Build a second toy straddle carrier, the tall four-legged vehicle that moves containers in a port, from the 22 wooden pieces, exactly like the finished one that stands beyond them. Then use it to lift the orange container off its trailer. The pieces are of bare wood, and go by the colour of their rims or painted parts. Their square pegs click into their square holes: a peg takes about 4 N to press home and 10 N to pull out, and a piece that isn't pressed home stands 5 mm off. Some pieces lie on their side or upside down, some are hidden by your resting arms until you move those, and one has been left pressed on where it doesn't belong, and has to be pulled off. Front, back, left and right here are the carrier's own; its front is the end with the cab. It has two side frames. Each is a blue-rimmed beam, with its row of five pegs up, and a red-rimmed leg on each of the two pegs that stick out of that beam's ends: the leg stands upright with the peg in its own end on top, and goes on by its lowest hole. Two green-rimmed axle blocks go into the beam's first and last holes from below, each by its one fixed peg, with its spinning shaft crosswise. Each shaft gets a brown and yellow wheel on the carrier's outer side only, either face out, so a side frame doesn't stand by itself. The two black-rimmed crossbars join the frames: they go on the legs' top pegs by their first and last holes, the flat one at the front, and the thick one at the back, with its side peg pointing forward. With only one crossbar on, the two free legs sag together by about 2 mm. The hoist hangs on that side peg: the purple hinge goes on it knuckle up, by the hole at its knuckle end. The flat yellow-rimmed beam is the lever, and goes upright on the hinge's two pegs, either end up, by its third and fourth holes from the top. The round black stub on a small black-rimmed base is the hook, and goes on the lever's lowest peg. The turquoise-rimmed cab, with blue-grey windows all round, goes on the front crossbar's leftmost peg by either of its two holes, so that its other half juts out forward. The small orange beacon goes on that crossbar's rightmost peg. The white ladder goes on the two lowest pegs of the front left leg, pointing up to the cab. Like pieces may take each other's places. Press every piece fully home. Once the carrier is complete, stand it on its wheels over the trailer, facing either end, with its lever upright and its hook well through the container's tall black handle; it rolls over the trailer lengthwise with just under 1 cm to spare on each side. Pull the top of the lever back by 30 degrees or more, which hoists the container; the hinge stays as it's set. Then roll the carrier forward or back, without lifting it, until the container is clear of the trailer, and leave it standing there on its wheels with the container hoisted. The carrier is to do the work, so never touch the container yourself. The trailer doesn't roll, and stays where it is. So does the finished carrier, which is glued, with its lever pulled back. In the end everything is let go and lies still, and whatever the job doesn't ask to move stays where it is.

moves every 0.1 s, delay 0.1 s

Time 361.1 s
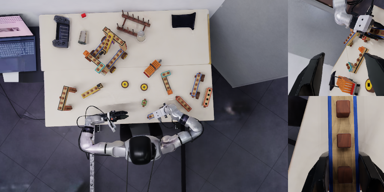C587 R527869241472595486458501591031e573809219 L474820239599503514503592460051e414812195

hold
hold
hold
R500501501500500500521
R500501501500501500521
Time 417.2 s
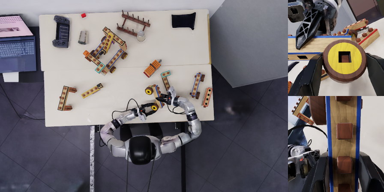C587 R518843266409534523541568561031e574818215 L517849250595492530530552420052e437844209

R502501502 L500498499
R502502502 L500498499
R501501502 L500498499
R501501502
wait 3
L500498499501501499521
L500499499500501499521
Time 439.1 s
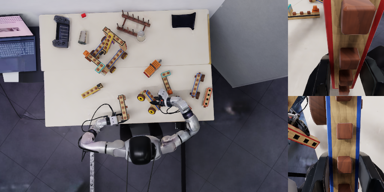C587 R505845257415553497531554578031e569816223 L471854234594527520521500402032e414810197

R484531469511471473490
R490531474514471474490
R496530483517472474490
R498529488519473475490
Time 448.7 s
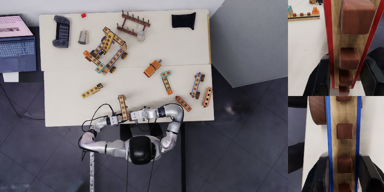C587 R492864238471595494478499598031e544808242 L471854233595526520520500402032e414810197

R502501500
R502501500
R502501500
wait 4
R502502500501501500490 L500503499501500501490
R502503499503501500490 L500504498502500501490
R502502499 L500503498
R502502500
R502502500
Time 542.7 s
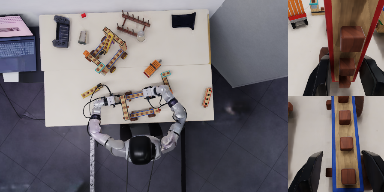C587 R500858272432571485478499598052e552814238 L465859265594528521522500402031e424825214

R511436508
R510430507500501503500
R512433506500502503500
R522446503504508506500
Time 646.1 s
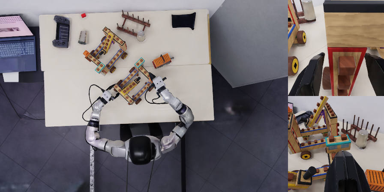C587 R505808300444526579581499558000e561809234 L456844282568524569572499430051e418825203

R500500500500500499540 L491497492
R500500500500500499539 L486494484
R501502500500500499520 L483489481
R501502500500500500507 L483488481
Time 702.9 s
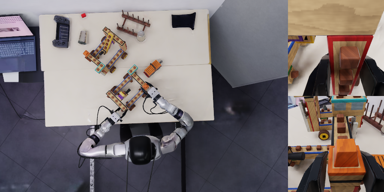C587 R496832285432526568570499571031e564824226 L468847249568527568571500429032e414808187

R497500499500499500470
R497500499500499500470
R497500499500499500470
R497500499
R498500499
R498500499
R498500499
hold
R500500501 L501499502
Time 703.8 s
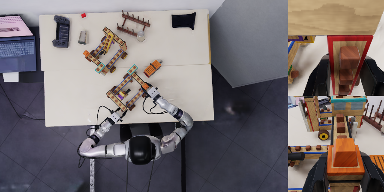C587 R496832285432526568570499571031e563824227 L468847249568527568571500429032e414808187

R502499503 L502499504
R505499505500501501490 L505498507
R508498507 L506497509500501500490
R509498508 L507497511
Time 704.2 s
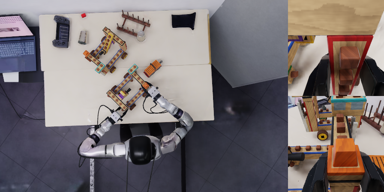C587 R498832287432526569571499570031e564824227 L469847251569528567570499429032e414810188

R509497509500501501490 L506496511500502500490
R510497510 L507496513
R511497511500502501490 L508496514
R513497513 L509496515501501500490
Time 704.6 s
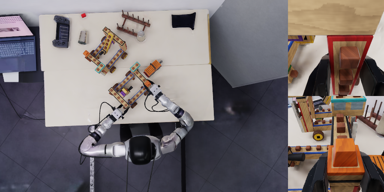C587 R501832290433526570572499569031e564823227 L472847255570529566569499427032e414814190

R513497513 L509496516502502500490
R513497513500502501490 L509496516
R513496513 L510496516
R512497512 L509496515501501499490
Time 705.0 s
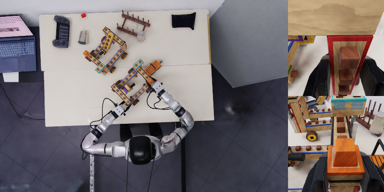C587 R505832295435526571573499568031e564822227 L475847260571529564567499426032e415819194

R512497512501501500490 L509496514
R510497509 L507496511
R509498507 L507497509
R507498506 L506497507
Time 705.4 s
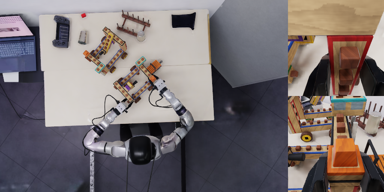C587 R508832298435526571574499567031e564822228 L478847263572528564567499425031e417822198

R507498505 L505498507
R505499504 L504498506
R504500503 L504499505
R503500502 L503499504
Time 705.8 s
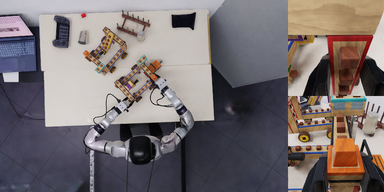C587 R510832300435526572574499567031e564821228 L480847265572528564567499425031e417824199

R502500502 L502499503
L501499503
L501499502
L500499502
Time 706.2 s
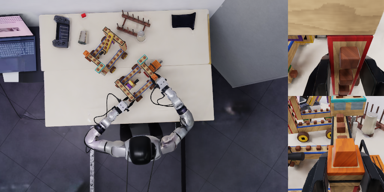C587 R510832300435526572574499567031e564821228 L480847265572527564567499426031e418825200

L500499502
L500499502
hold
hold
hold
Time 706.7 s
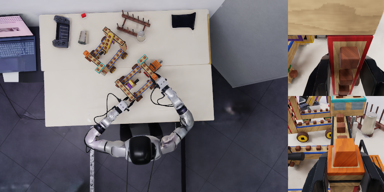C587 R510832300435526572574499567031e564821228 L480847266572527564567499425031e418825201

hold
R502499501 L502499503
R505500503 L504499505
R508499507 L508499508
R510499509 L510499509
R512499510 L511499510
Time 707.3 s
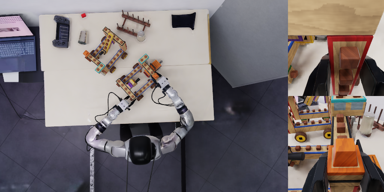C587 R513832303435526572574499567031e564821228 L483847268572528564566499425031e420827204

R512499510 L511499510
R512500510 L511499511
R512500511500500501490 L511499511
R512499510 L511499511
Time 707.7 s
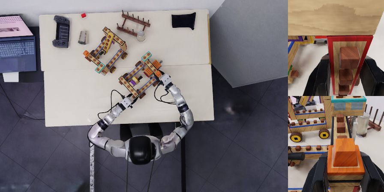C587 R518832307435526572574499567031e563820230 L487847272572528564566500425031e423829208

R512499510 L511499511
R511499510 L511499511
R511499511 L511499511
R512499511 L512499511
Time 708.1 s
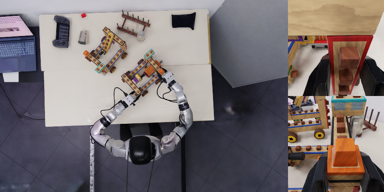C587 R521832310435526572574499567031e561819231 L491847275572528564566500425031e426830212

R512500511 L512499511
R512500510 L511499511
R512499510 L511499511
R511500509 L511499510
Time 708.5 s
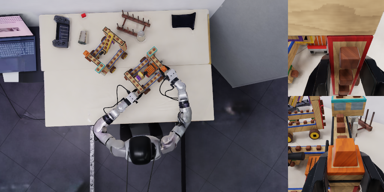C587 R526832314435525572574499567031e558817234 L495847280572528564566500425031e430832217

R510500508 L510499509
R507500506 L507499506
R505500504 L505499505
R503500502 L503499503
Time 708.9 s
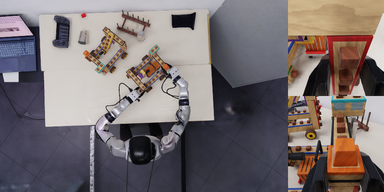C587 R529832316435525572574499567031e556816236 L498847282572528564566500425031e432832219

L502499501
hold
hold
hold
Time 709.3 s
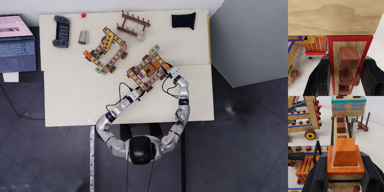C587 R529832316435525572574499567032e555816236 L498847282572528564566500425031e432832219

R500500500500501500521
R500500500500501500522
R500499500500501500518
R504498502
R504499501
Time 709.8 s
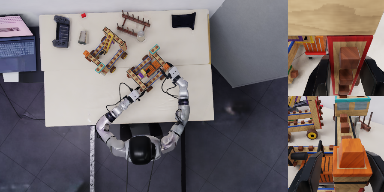C587 R528832316434525571574500568052e555816236 L498847282572528564567500425031e432832219

R503499501
R502499500
R506497495
R510496489
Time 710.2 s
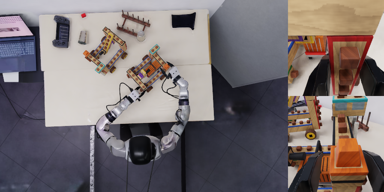C587 R530832315436526572575499567052e558816234 L498847282572528564567500425031e432832219

R515494481
R517492475500498500500
R519504466498495496500
R521517459495492493500
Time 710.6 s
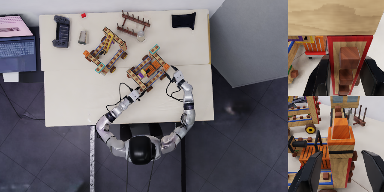C587 R538833307436529571574498567052e566816227 L498847282572528564567499425031e432832219

R521525452492489489500
R519525449491487487500
R517524446489486485500
R515525443488485484500
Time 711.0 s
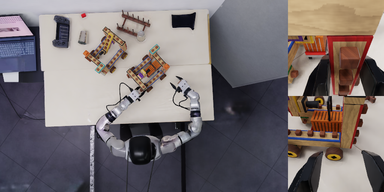C587 R547844286434551555563496578052e574811215 L498847282572528564567499425031e432832219

R512522446487486485500
R510519451488486486500
R507513463490489489500
R506510472493492491500
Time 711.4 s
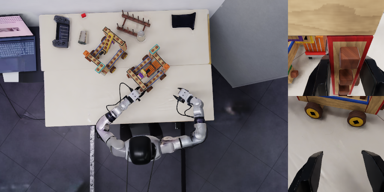C587 R550849271436566539551499586052e577806209 L498847282572528564567499425031e432832219

R504506485496496495500
R504503494498498497500
R504501499
R504501500
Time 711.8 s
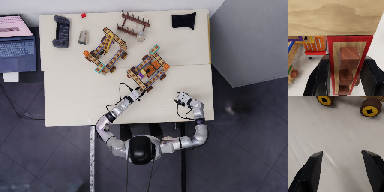C587 R550850268437570533546500589052e578803208 L498847282572528564567499425032e432832219

R504502500
R504502500
R504501500
R502501500
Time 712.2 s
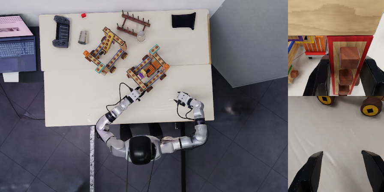C587 R551851267437571533547500588052e578803208 L498847282572528564567499425032e432832219

hold
hold
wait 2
L501499502
L503499504
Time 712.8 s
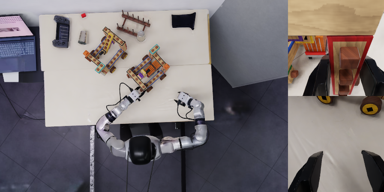C587 R551851267438571533547500588052e578803208 L498847282572528564567499425032e433832220

L505500506
L507500508
L508500509
L508500509
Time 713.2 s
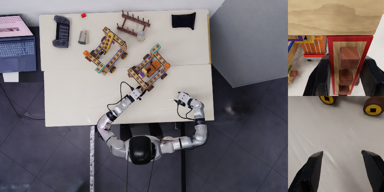C587 R551851267438571533547500588052e578803208 L501847284572528564567499425032e435832221

L507500509
L507500509
L507500509
L507500509
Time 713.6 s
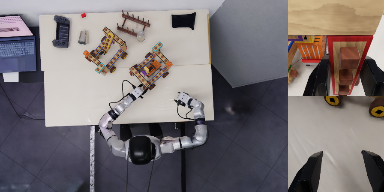C587 R551851267438571533547500588052e578803208 L504847287572528563566498425032e438832224

L507500509
L508500510
L507500509
L505501508
